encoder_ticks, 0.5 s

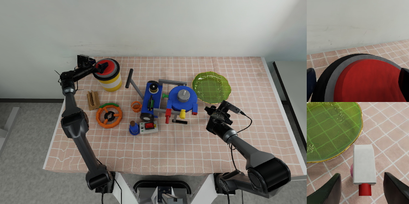R joints 25 83 -43 -60 45 102, 334 -298 126, 58 -41 -71, -59 -81 -1, 50. L joints 25 138 -124 -75 57 74, 622 375 189, 77 -53 -35, -46 -85 26, 100. Camera -42 36 947, 47 2 -88, 1 -100 -2
2331,2997,1555,1362,2560,3203,50,2338,3615,636,1191,2695,2895,100

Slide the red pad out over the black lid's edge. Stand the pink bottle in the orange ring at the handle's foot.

2252,3079,1561,1249,2467,3285,49,2331,3578,695,1170,2684,2932,101
